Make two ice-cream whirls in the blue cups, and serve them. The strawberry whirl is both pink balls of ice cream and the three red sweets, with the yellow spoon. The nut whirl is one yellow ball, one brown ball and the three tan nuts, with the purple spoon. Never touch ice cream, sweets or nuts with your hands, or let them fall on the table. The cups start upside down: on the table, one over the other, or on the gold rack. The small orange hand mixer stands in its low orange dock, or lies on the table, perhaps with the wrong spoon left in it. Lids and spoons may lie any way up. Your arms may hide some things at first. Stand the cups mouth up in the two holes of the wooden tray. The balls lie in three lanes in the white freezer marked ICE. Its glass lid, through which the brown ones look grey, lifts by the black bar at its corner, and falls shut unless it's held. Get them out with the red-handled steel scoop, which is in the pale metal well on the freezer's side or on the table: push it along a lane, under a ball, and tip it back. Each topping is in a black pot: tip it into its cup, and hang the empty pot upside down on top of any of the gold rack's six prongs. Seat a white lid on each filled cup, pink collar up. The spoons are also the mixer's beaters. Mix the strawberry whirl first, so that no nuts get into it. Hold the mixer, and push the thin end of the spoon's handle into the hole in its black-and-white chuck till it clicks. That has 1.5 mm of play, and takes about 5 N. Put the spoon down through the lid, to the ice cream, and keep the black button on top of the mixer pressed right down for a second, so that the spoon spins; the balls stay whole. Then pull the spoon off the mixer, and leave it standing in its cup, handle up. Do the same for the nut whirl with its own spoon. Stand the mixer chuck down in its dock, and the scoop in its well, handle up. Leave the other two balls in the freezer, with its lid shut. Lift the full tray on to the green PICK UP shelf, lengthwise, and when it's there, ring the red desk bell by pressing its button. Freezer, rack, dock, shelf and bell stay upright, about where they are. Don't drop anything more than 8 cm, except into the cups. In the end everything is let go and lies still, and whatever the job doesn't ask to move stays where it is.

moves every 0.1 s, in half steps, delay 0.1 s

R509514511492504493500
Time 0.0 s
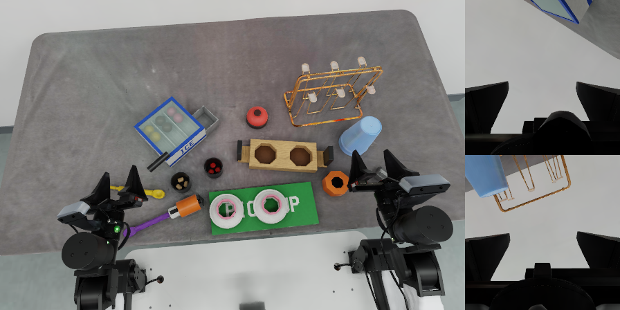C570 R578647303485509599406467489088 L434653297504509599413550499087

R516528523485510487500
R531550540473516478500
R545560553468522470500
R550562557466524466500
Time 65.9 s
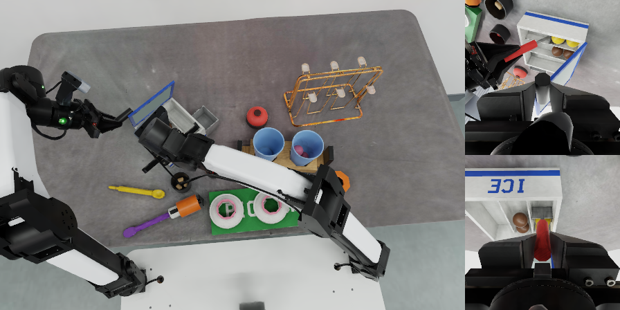C570 R454673321457577546428501430017 L429655327562575523434534568017

R517510489521502519490
R519510483530502528490
R519512481532502530490
R517478483526500524490
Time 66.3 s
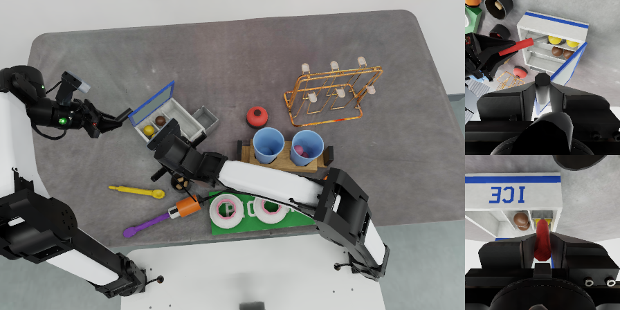C570 R457675318447564556428501431017 L429655327562575523434534568017

R515444485519500517490
R513422489515502515490
R513416493513502515490
R508452495507502509490
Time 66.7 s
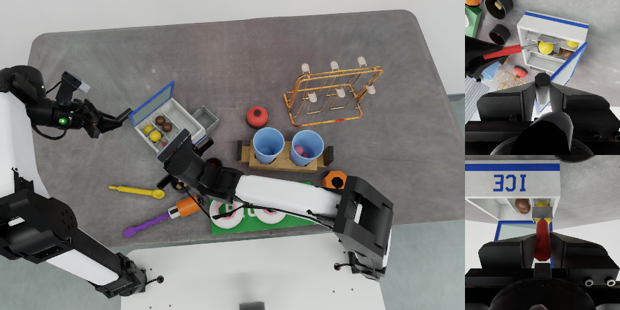C570 R460667315441552562428502431017 L429655327562575523434534568017

R506482500
R506498500
R504498502
R504498502
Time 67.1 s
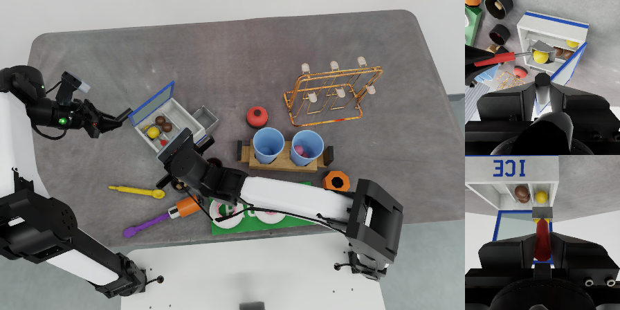C570 R461664314440549563428501431017 L429655327562575523434534568017

R504496502
R504498500
R502496500
R500496500
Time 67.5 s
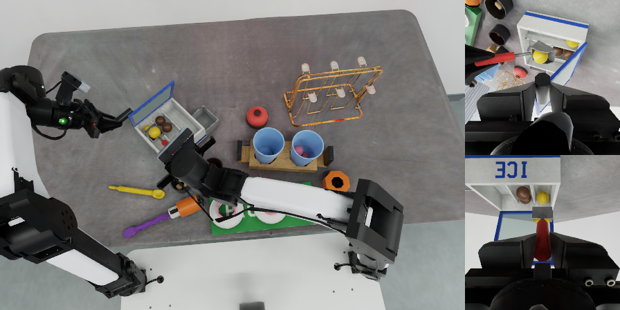C570 R461664314441549564428502431017 L429655327562575523434534568017

R500496500
hold
hold
hold
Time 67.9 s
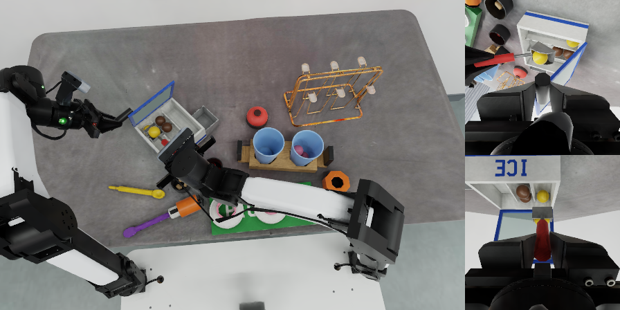C570 R461663314440549564427501431017 L429655327562575523434534568017

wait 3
R517490489500506500490
R536480476498514500490
R563466458494526498490
R584464447492534495490
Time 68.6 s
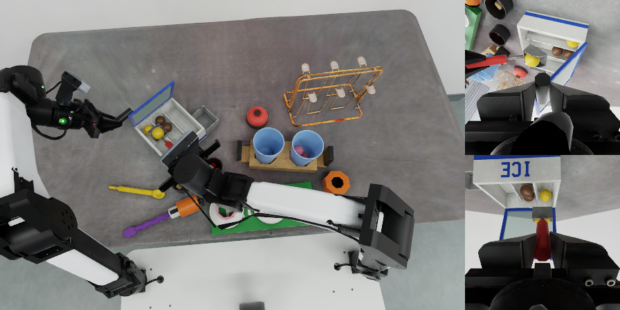C570 R465660311444549567424501435017 L429655327562575523434534568017

R604468447492538495490
R614474452494540496490
R621480462498540494490
R625484466500540494490
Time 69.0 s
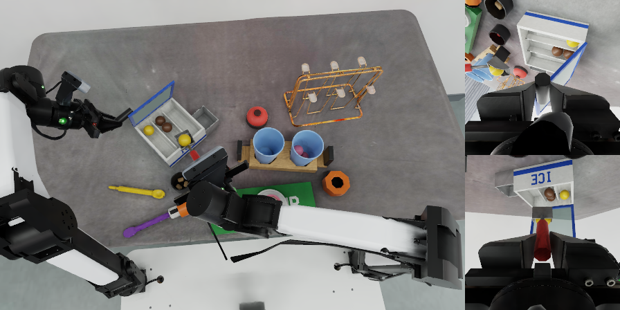C570 R483652300459551576412499453017 L429655327562575523434534568017

R632492475502540494490
R634496481504540496490
R635504485502540494490
R635506485500540494490
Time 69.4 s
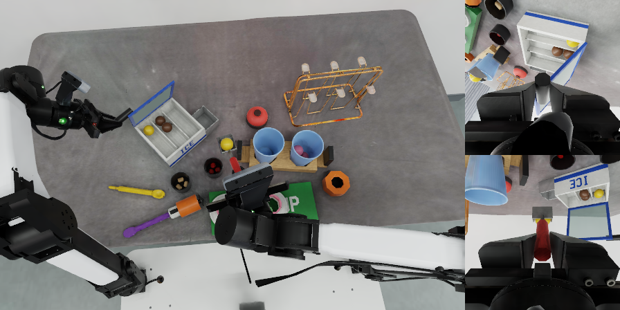C570 R506649293478551583403499475017 L429655327562575523434534568017

R613502496491534491490
R590496506481526491490
R551484521462514491490
R526478532449506491490
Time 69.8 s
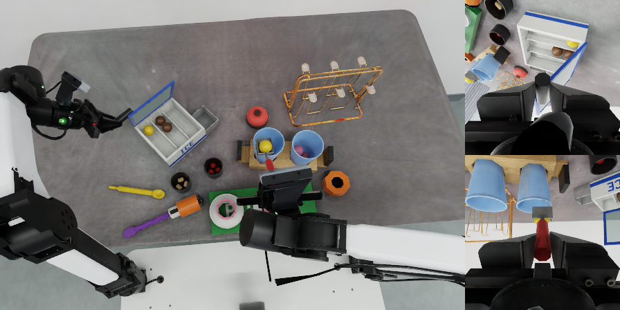C570 R523649293494560580400498494017 L429655327562575523434534568017

R512478535441500490490
R512484529437494486490
R513488521441494486490
R513490515447494488490
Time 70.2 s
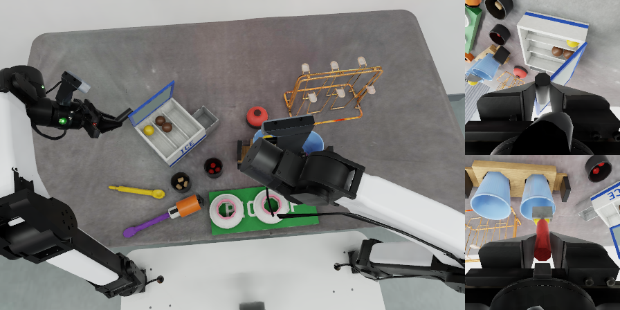C570 R523642302496584554400497497017 L429655327562575523434534568017

R514498501467494490490
R515504491485496491490
R513504489493496491490
R510504495496498494490
